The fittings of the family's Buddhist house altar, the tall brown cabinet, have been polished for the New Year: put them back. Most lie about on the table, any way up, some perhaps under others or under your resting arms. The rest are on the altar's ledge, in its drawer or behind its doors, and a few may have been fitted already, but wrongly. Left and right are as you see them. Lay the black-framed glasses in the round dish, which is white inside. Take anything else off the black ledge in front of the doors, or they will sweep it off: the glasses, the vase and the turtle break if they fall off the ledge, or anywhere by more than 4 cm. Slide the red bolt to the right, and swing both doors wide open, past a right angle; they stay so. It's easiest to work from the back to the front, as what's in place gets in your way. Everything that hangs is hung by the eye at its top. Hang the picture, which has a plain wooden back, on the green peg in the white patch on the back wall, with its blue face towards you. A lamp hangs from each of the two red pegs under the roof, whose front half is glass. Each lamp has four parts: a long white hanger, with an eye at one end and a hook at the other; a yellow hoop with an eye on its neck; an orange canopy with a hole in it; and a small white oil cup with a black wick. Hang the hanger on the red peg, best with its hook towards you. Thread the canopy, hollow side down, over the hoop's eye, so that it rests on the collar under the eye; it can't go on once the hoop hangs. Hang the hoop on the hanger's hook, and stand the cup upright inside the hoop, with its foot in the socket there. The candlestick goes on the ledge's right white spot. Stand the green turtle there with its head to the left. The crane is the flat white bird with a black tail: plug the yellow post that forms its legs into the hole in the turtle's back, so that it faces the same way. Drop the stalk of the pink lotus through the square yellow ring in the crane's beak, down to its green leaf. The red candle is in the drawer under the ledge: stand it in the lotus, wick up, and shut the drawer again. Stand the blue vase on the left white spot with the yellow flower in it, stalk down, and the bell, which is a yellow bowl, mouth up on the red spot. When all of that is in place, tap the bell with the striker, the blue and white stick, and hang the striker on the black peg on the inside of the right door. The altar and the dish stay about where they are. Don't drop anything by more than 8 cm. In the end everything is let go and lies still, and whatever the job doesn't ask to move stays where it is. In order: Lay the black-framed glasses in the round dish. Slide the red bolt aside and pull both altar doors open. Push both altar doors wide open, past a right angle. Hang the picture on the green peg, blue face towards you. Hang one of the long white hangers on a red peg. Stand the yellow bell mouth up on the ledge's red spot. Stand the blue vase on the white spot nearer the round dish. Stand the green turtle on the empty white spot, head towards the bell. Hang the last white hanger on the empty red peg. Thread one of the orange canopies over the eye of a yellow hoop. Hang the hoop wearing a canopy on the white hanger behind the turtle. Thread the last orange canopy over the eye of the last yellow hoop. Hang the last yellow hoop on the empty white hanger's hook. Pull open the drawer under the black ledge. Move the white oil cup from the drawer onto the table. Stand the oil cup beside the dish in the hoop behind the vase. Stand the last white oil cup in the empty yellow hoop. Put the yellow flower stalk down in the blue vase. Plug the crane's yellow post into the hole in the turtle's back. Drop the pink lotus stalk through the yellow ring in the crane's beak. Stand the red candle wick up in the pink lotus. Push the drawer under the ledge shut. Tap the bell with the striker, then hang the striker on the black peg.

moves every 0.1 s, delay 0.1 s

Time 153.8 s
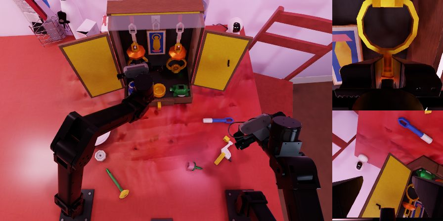C565 R573662317498566575414538465081 L473662388477498597403501477014

L500506505
L500505504
L499506503
L499506502
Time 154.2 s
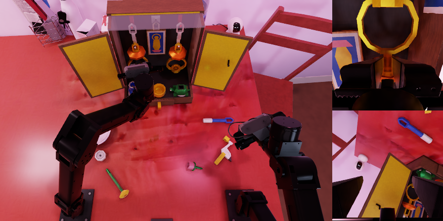C565 R573662317498566575414538465081 L473664389477499597403501477014

L499506502
L499508501
L499509501
L499508501
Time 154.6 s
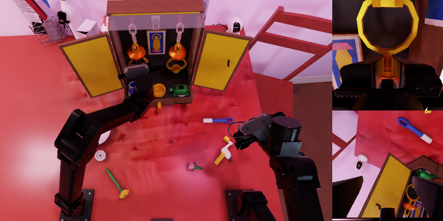C565 R573662317498566575414538465081 L473665389477498597403501477014

L499510501
L499512501
L499513501
L498513500497500502490
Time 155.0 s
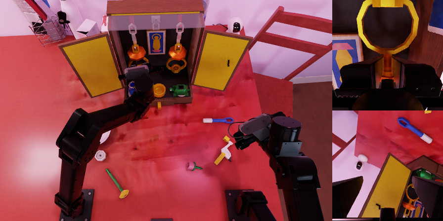C565 R573662317498566575414538465081 L473666389477496597403504477014

L498513500496500503490
L498513500496500503490
L498513500496500503490
L498513500496500503490
L498513500496500503490
L498513500496500503490
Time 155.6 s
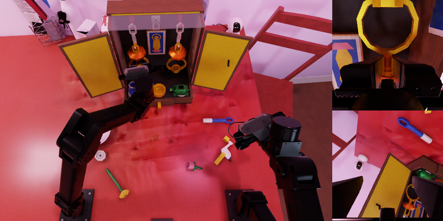C565 R573662317498566575414538465081 L473666389477496597403504477014

L500500500500500500490
L500500500
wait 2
L500501500499500500516
L500502500499500500516
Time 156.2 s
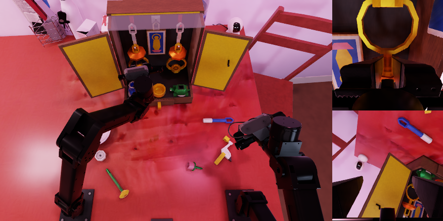C565 R573662317498566575414538465081 L473666390478496597403504478015

L500501500500500500513
L500497500
L500496500
L500496500
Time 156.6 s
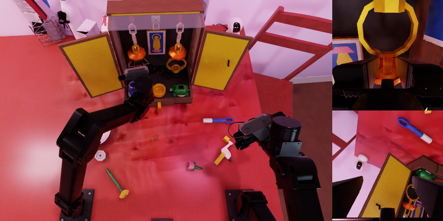C565 R573662317498566575414538465081 L473667389478497597403502478029

L500496500
L503496487
L505498474
L512503466498501499508
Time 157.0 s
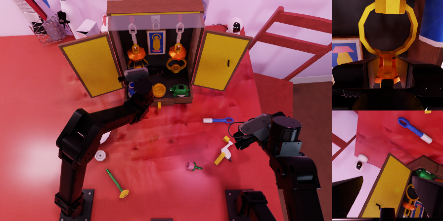C565 R573662317498566575414538465081 L473667388478497597403502478029

L515509465495501498508
L520522465490503497500
L523533466485504496500
L525536462484505496500
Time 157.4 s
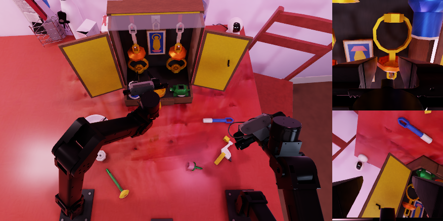C565 R573662317498566575414538465081 L480674373481506598402501481036

L525534458484506496500
L524533458484506496500
L523533459483506496500
L520542465481505497500
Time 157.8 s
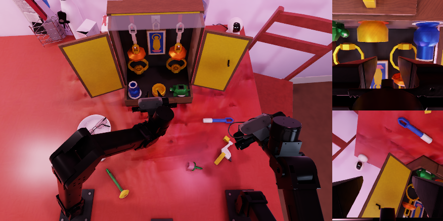C565 R573662317498566575414538465081 L489686360488525596401501488036

L518548471480504498500
L510543490484502498500
L506534505489501498500
L502520517496500498500
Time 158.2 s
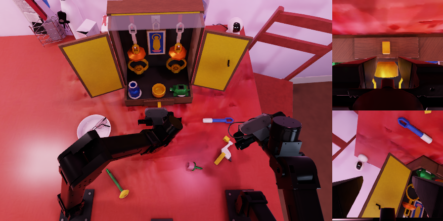C565 R573662317498566575414538465081 L495703349494547588400499494036

L501512520
L502502514
L504497507
L504495503501500499464
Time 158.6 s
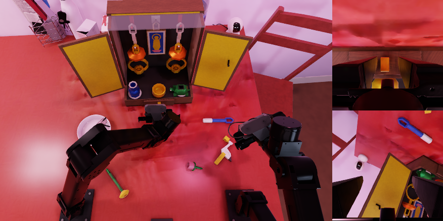C565 R573662317498566575414538465081 L495711355494552585400500493036

L503496502501500499464
L502496501501500499479
L500496501501499500487
L500496501501499500487
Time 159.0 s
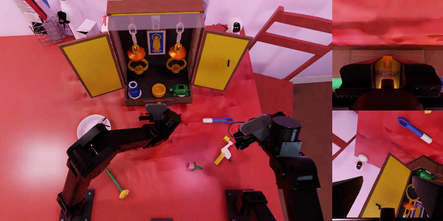C565 R573662317498566575414538465081 L496710355495551586400501494014

L500497501501499500487
L500497501
L500496501
L500496501
L500496501
L500497501
L500496501
L500497501
L500497501
L500497501
L500496501
L500497501
L500497501
L500497501
L500497501
L500497501
L500497501
L500497501
L500497501
L500497501
L500497501
L500497501
L500498501
L500498501
L500497501
L500497501
L500498489
L501498478
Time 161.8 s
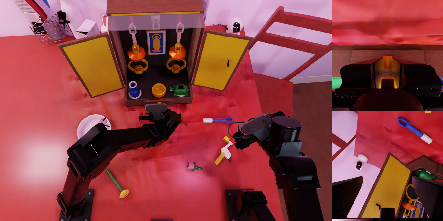C565 R573662317498566575414538465081 L496710355494552585400500493014

L501498470
L501498470
L501498470
L501498470
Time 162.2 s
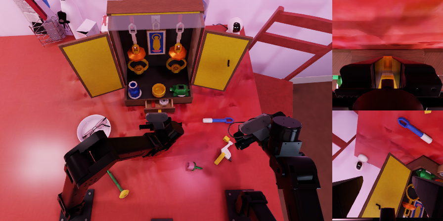C565 R573662317498566575414538465081 L496710344494551586400500493014

L501498470
L501498469
L500498481
L499498492
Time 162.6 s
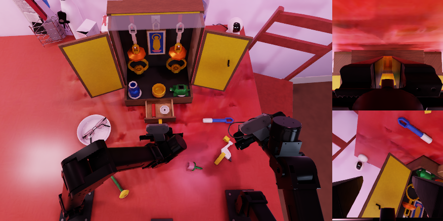C565 R573662317498566575414538465081 L497710334494551586400500493014

L499497499
L499497499
L499497499500500499523
L499498499500500499523
L500499499500500500518
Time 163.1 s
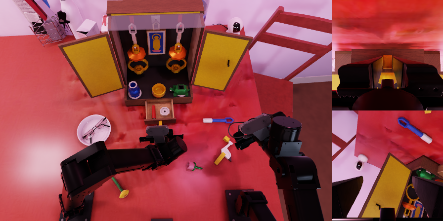C565 R573662317498566575414538465081 L497710333494551586400500493018

L500505498
L500505498
L499506498497502500500
L499506498497502500500
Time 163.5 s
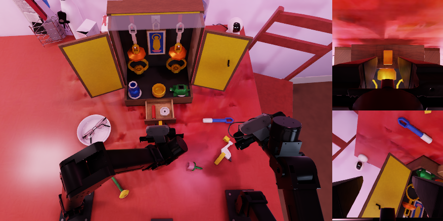C565 R573662317498566575414538465081 L497708333494549587400501492036

L500496480497501500500
L502487463497501500500
L501491469497501501500
L496501487497500501500
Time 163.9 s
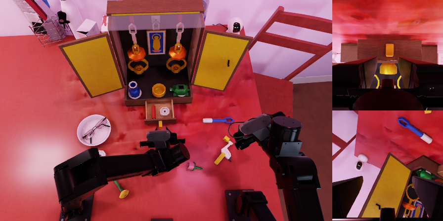C565 R573662317498566575414538465081 L499704326496549587400502494036

L495506498
L497505499
L497506498
L497506498
L497506498
L497506498
L497506498
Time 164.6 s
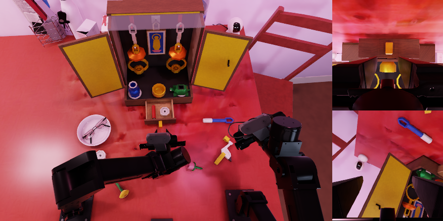C565 R573662317498566575414538465081 L498703324495549587400502493036

L498504499
L500503499
L500502499
L500502499
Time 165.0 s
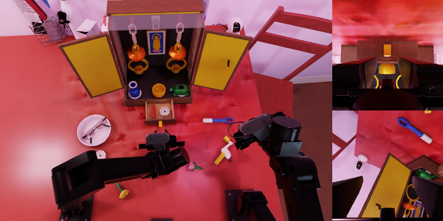C565 R573662317498566575414538465081 L497704324494550586400501493036

L501502499
hold
hold
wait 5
R493495508497498501475 L489498495499496499526
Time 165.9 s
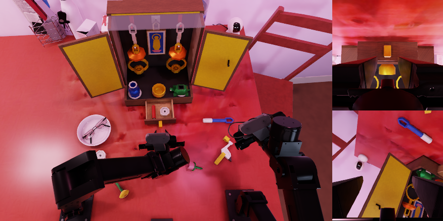C565 R573662317498566575414538465081 L498704324495551586400501493036

R486490516493496502475 L479496491498491499526
R474489527488494503486 L464495483496486499514
R465492533483493504500 L453495478496482500500
R461500534481494503500 L447496476497481501500
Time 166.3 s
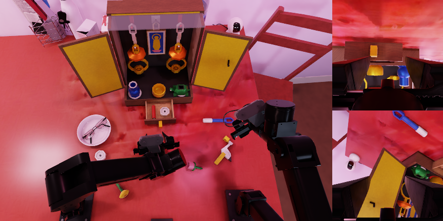C565 R568659323493571570416534457057 L491704321488554583401502484061

R459506531481494502500 L446498475498482502500
R458512527483495500500 L446498474499483503500
R457516526483495499500 L447497474500483503500
R457521522484496498500 L447497474501483503500
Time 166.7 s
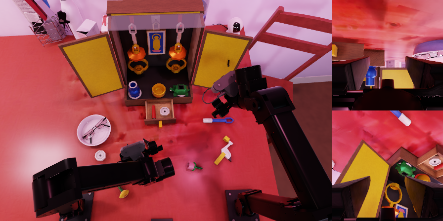C565 R550661339485586548421519442057 L470703310467557575408500460061

R458524519484496497500 L447497474502483503500
R458528514485496496500 L447499474503483503500
R459531511485496496500 L447502475504483503500
R459534507486497495500 L457507481504486501500
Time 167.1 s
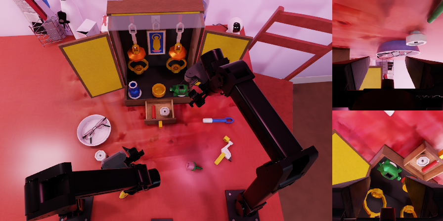C565 R532670347486594530425510434057 L451703301451554568418498442061

R460537504486497494500 L466510486504489500500
R461539499487497494500 L482506493503494499500
R463541496487497493500 L492501497
R465542493488497492500 L498498499
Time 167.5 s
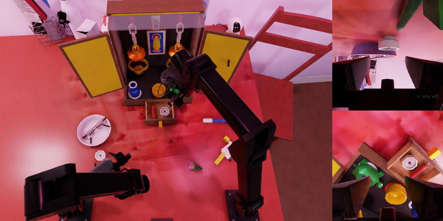C565 R516683350490598514429503429057 L441706296443552564426502433061

R467543489488496492500 L497498499
R475537489490497493500 L497498499
R482531489492498494500 L497498499
R492517493495500496500 L497498499
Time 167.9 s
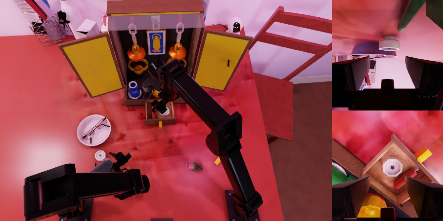C565 R504696347496600503433500426057 L441706296443552564426503433061

R498508495497500497500 L497498499
R502503497498500498500 L497498499
R503504497 L497498499
R503504497498500498500 L498499499
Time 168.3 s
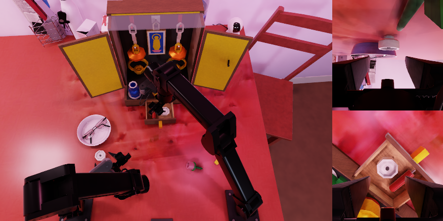C565 R501699346498600501433499425057 L441706296443551564426502433061

R503504497498500498500
R503504498
R502504497
R502504497
R503504498
R503504497
R502504497
R503504497498500498500
R503504497
R502504497
R503504498
R503504497
R503505497498500498500
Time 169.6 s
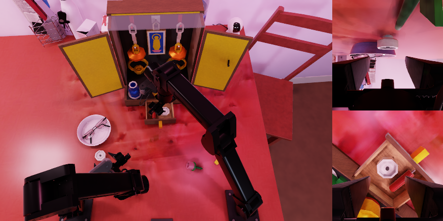C565 R501699346498600501433499425057 L440705296443551564426501433061

R503505497498500498500
R502505498
R502504498
R502504498
R503504497498500498500
R503505497498500498500
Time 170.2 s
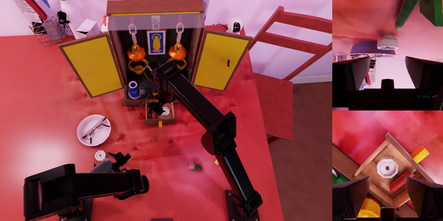C565 R501699346498600500433499425057 L440705296443551564426501433061

R503505497498500498500
R503516497498500498500 L495508506
R503527497 L490516511
R502528498 L492517513
R501522500 L495514513
R500511500 L499508509
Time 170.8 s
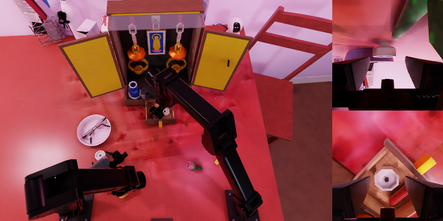C565 R502708345499600499433499425057 L436710298441552563427500432061

R501505499 L501503505
R502502499 L502500503
R502502498 L501499503
R503502498499500498460 L502499503502501500460
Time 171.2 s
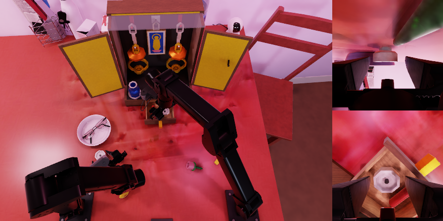C565 R502710345499600500433499425057 L436712299442552563427501432061

R502502498499500498460 L501499503502501500460
R502502498499500498460 L501499502501501500460
R503502498499500498462 L502499502501501500462
R503502498499500498462 L502499502501501500462
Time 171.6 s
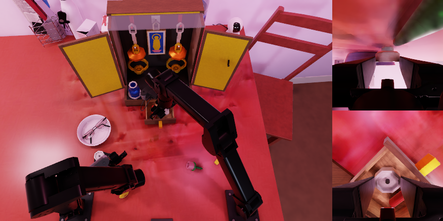C565 R502710345499600500433499425040 L436712300442551563426500432040

R502502498499500498462 L502499502501501500462
R503490498 L502481502
R503479498 L502464502
R503480497 L501471502
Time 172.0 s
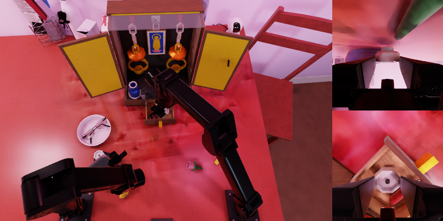C565 R502708346498600500433499425040 L436710300442552563426501432040

R505489496498500497490 L499487501
R505496495497500497490 L500497502
R504497496498500497490 L501498502
R504497497498500497490 L502498502
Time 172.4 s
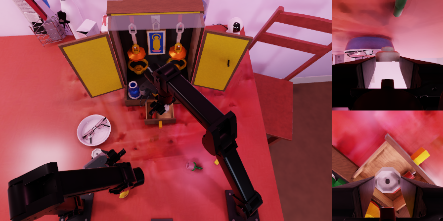C565 R502701346498600501433499425040 L436704300442551563426500432040

R503496497498500498490 L502498502
R503497497498500497490 L502498502
R504501497498500497490 L502498502
R504504496498500497490 L502498502
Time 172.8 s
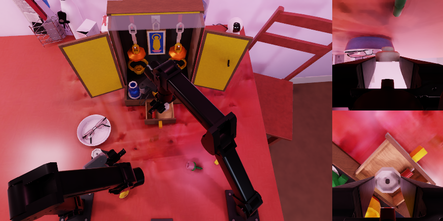C565 R501697346498600501433499425040 L436703300442551563426500432040

R503505497498500498490 L501499502
R503504497 L501499502
R503504498
R502503498
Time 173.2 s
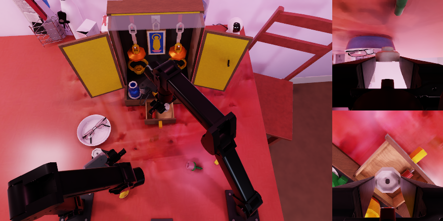C565 R502698346498600500433499425040 L436703300442551564426500433040

R502503498
R502503498
R502503498
R502503498
R502503498
R502503498
R502503498
R502503498
R502502498
R502502498
R502502499
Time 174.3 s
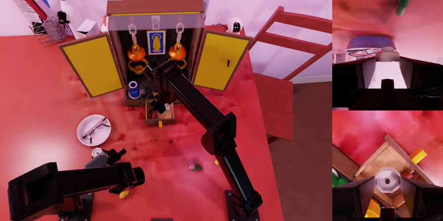C565 R502698345499600499433499425040 L436703300443551564426501433040

R502502499
R502502499
R501502499
R501502499
R501502499
R501502499
R501502499
R502502499
R507496497500506500490 L511495504499499498490
R513490494501513502490 L522490509499499496490
R525492494501522501490 L535487518496501494490
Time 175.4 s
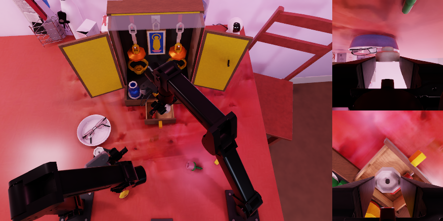C565 R504698344499600498430498428040 L439702302444552564426503433040

R533496496501528501490 L542486523493503494490
R538507496499531499490 L546485530492507495490
R539510497499532498490 L546486532493510495490
R536515498500532499490 L543484536495512496490
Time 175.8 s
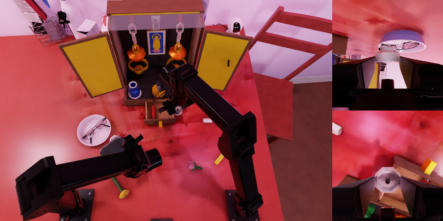C565 R517698341500600498410499456040 L456695312451560564423506436040

R535520499501532499490 L542481538496514496490
R526521502502527500490 L539478541498515497490
R518520503503521501490 L537477544500515498490
R508511503503512501490 L533475547502515499490
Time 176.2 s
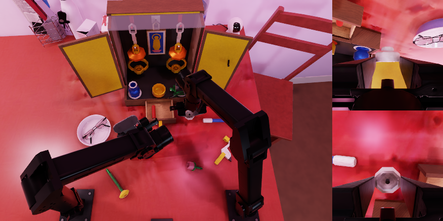C565 R528706340500600497400500491040 L470687327465563569415508448040

R503503503502505501490 L530473548503516500490
R500498502 L525472551505515502490
L521472553507515503490
L513477556508513505490
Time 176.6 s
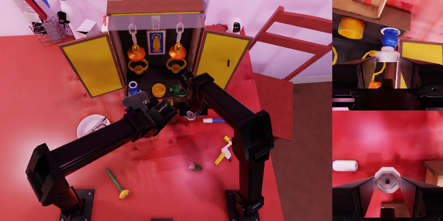C565 R530708340499600499400499497040 L479677346476559577407509464040

L508480560508513505490
L498496559506510506490
L491508556505508506490
L490518542502505504490
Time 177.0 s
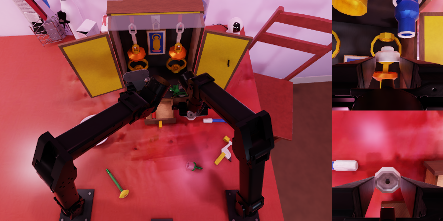C565 R530708340499600499400499498040 L477673367480552583403503475040

L492519530501503501490
L500511515501503499490
L504504507501502498490
L507499503501502497490
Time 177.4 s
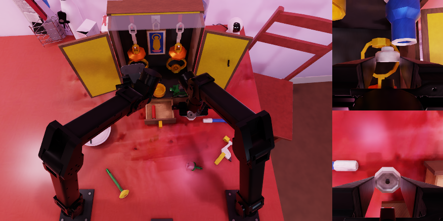C565 R530707340499600499400499498040 L472679376479551583403498476040

L507499503501502497490
L507499503501502498490
L506499503502502498490
L506499503502502498490
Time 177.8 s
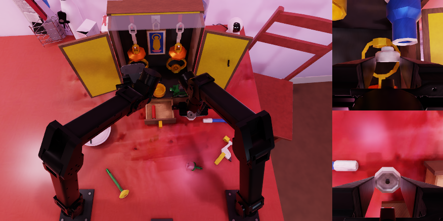C565 R530707340499600499400499498040 L473679376479551583403498477040

L506500503501501497490
L506500502
L506500502
L506499503501501498490
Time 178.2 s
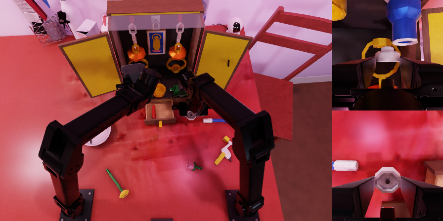C565 R530707340499600499400499498040 L473679376479551583403498477040

L506499503502502498490
L506500502502502498490
L506500502502501497490
L506498502501501497490
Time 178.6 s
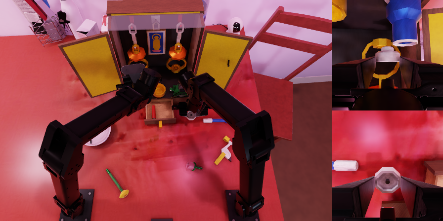C565 R530707340499600499400499498040 L473679376479551583403498477040

L506498502501501497490
L506498502501501497490
L506498503502501497490
L506498503502501497490
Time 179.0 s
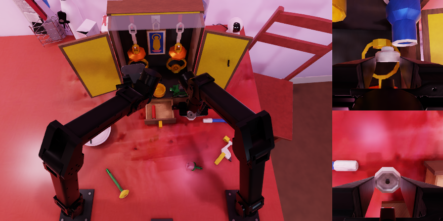C565 R530707340499600499400499498040 L473679376479552583403498477040

L506498503502502497490
L506498503502501497490
L506498503502501497490
L506498502501501498490
L505499502
L505499502501501498490
